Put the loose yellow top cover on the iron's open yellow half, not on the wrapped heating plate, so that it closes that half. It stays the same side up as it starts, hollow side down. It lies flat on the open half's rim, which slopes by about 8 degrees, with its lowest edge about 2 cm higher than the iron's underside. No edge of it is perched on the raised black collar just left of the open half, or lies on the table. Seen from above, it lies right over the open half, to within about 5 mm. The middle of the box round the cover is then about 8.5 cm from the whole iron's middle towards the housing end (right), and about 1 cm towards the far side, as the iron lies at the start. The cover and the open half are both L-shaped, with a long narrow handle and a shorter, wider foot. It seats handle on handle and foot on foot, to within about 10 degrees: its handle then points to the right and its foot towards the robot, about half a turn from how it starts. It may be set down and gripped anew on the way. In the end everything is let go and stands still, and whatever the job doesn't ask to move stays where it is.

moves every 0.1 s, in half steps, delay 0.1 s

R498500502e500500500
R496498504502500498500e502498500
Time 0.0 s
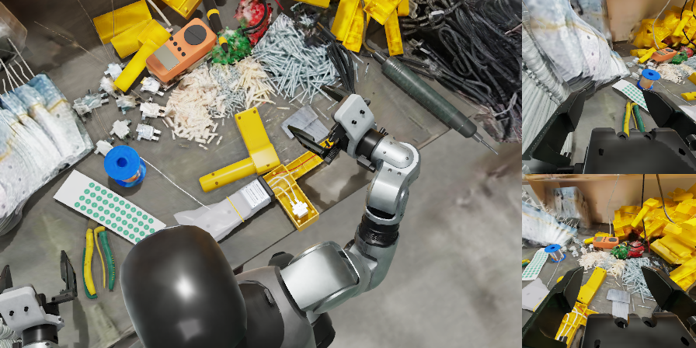C576 R520722333424529559563508577082e544732269 L412731270473531591596505526082e438699186

R490496507504500496500e506496502
R485494513506500494500e510494503
R475488516508496495500e514490505
R469488518510496495500e518488507
R463490518510498497500e518486505
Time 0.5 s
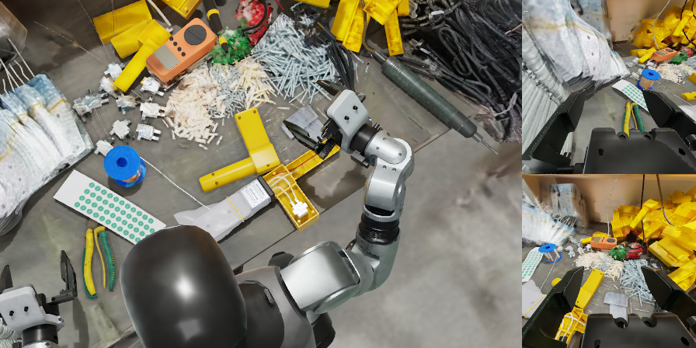C576 R518722335426529561564503577082e545731270 L412731270473531591596505526082e438699186

R459492517508498497500e520486505
R453492515508498497500e522482507
R451494513506500498500e522482507
R451500509e522480507
R453504507502502500500e522480507
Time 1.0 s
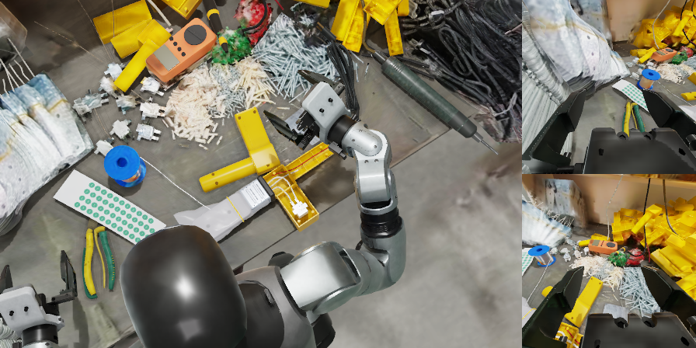C576 R510722339428529563565498576082e550728271 L412731270473531591596505526082e438699186

R456512503498504500500e522478507
R460520499494508500500e520478507
R462524496492508499500e520478507
R472530494490512499500e518478507
R479536491486512499500e518478507
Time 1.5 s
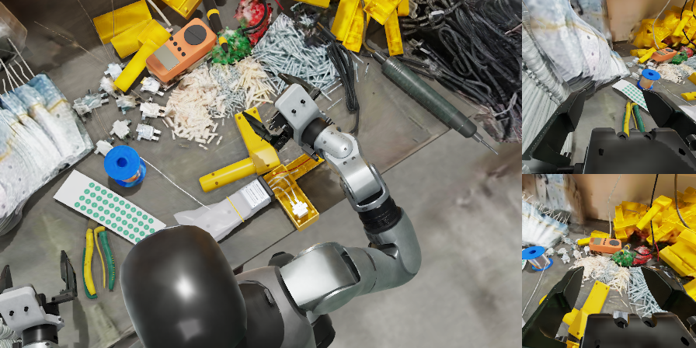C576 R502727340433534566569499572082e554723272 L412731270473531591596505526082e438699186

R485538487484514497500e516478507
R493540486484516495500e514480507
R499540484484516493500e512482505
R503538484484514493500e510484505
R505532486486514493500e510484505
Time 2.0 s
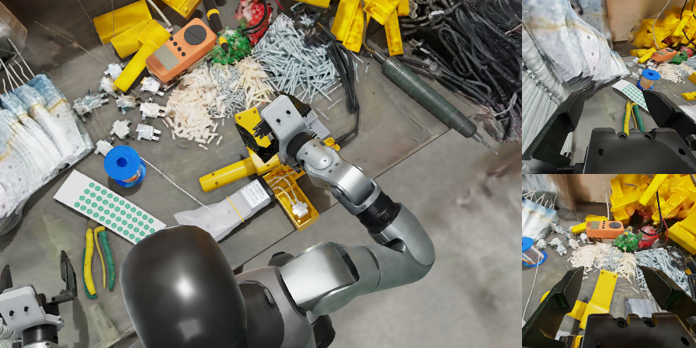C576 R500737336442546568577503563082e558719273 L412731270473531591596505526082e438699186

R509526489488512493500e508486505
R507518490492508495500e506490502
R506508494496506498500e504494500
R502500500e502496500
R500494502
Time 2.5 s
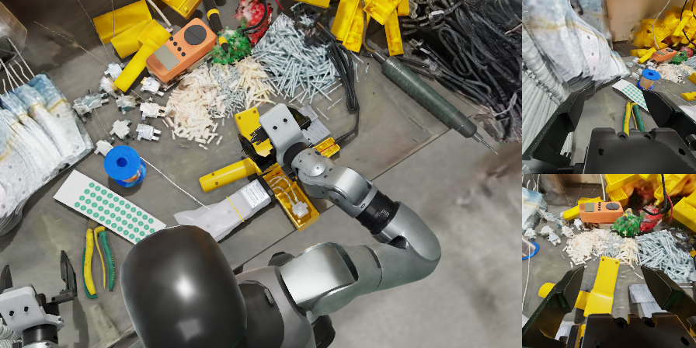C576 R502743333449554567582504558082e559717274 L412731270473531591596505526082e438699186

R500492504
R500490506
R500490506
R500490506
R500490506
R500492504
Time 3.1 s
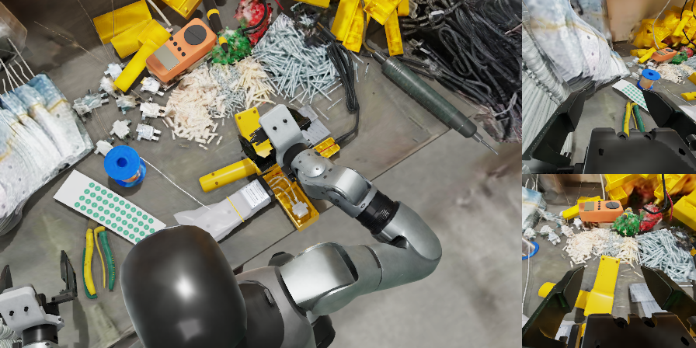C576 R502743333450554567582504557082e559716274 L412731270473531591596505526082e438699186

R500494502
hold
hold
hold
hold
R492518505488510493482
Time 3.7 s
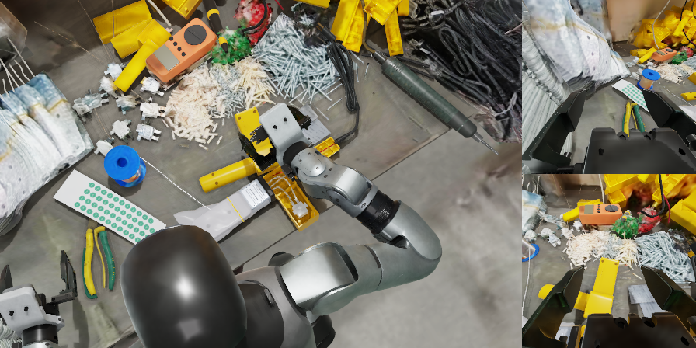C576 R502742334450553568582504557082e558717275 L412731270473531591596505526082e438699186

R485532509477520484482
R482554505465524480489
R488568499457524477500
R492568499459520479500
R496558500463516482500
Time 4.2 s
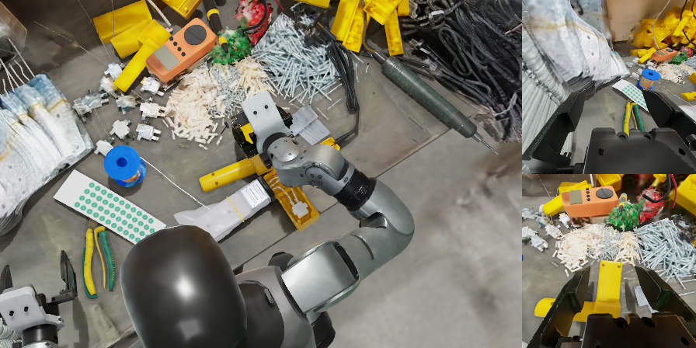C576 R497747338465567565590504544064e550720285 L412731270473531591596505526082e438699186

R500550500469512484500
R500532498479506491500
R498526498482502493500
R496522498484500493500
R494520502484500493500
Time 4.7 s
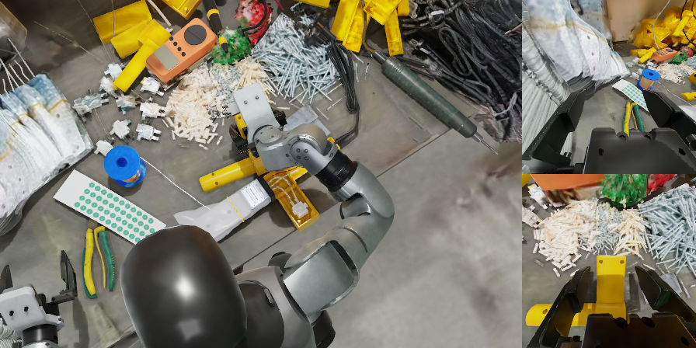C576 R497755338476580554593503537064e543721291 L412731270473531591596505526082e438699186

R494522500484500495500
R494522502486500495500
R494520500486498495500
R492514497490498497500e480506507
R494508496494498500500e484508501
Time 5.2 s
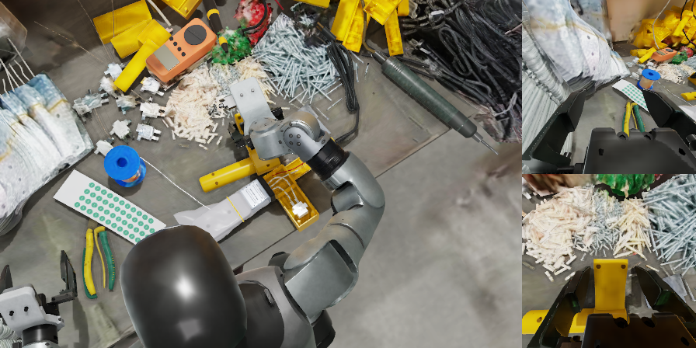C576 R497758339480586547594502535064e540720294 L412731270473531591596505526082e438699186

R494502498
R502498504
hold
hold
hold
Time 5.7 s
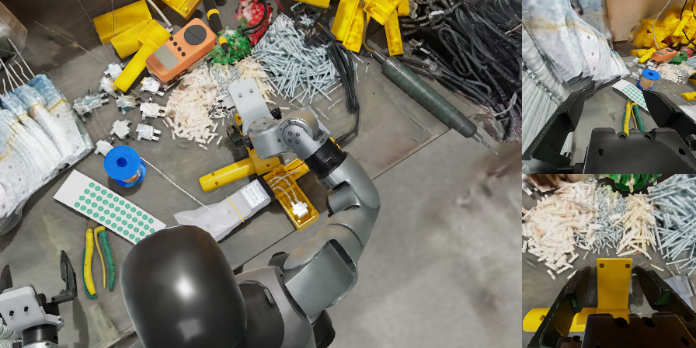C576 R496759339479587545593503536064e538721294 L412731270473531591596505526082e438699186

hold
hold
R498500500500498500464
R498500500500498500464
R500500500500500500476
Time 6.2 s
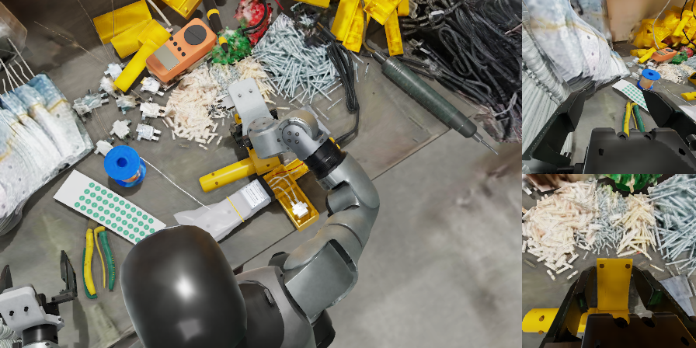C576 R496759339480587545593503536048e538721295 L412731270473531591596505526082e438699186

R500500500500500500485
R500500500500500500485
R498500500500500500485
R496478506500498502490
R493456512500494506490
R491442515501486514490
R493442518501480516490
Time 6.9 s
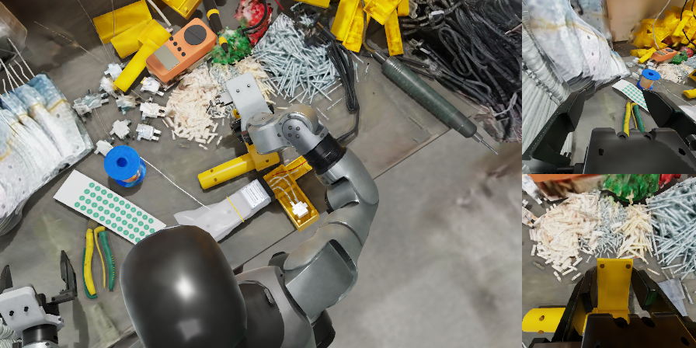C576 R495754341477586546592504539044e538719296 L412731270473531591596505526082e438699186

R497450510501468514490
R504458502499462510490
R514476493500458502490
R513486485502454498490
R516494477502454494490e540448495
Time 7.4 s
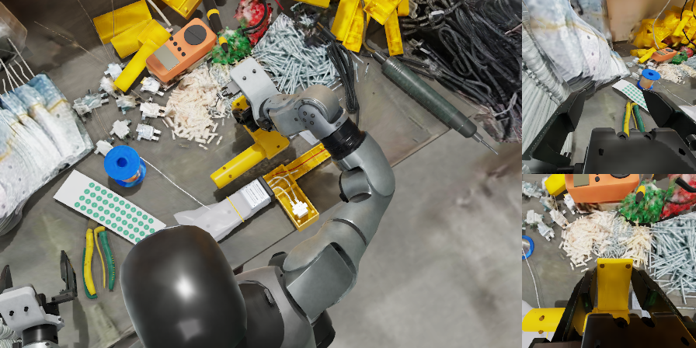C576 R495746341459584536578512561044e543711299 L412731270473531591596505526082e438699186

R516502471502454494490e541448491
R514502467502454496490
R512502465502452496490
R514498469504452496490
R516496473504454496490
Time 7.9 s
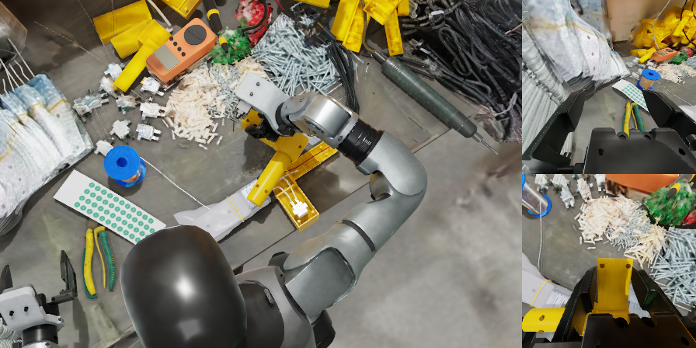C576 R499745334452585521552509585044e551700297 L412731270473531591596505526082e438699186

R514498475504454496490
R516496477506454496490
R516498477506454496490
R518498475508452497490
R516496477506452498490
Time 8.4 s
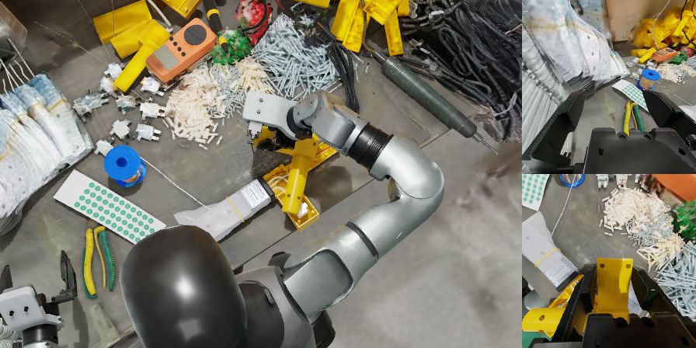C576 R502745328449586505520506598044e555694294 L412731270473531591596505526082e438699186

R517496479506452498490
R517496481504454500490
R521498481504456498490
R521498479502454500490
R521498479502454498490
